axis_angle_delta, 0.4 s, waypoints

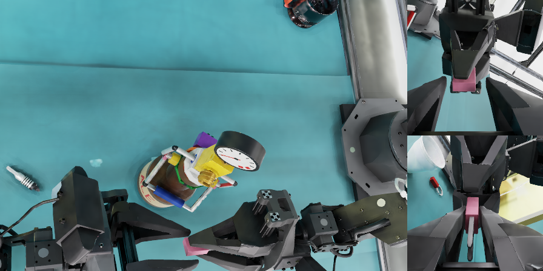R -134 -4 169, -1 100 -4, 49 4 87, 9. L -135 13 172, 0 -100 2, -86 1 50, 35. Camera -114 199 696, 19 -38 -90, -9 -92 37

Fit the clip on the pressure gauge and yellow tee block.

right gripper: 0.0
left position: 0.0 -0.5 0.0; rotation: -0.23 -0.64 0.74 0.3; gripper: 3.4
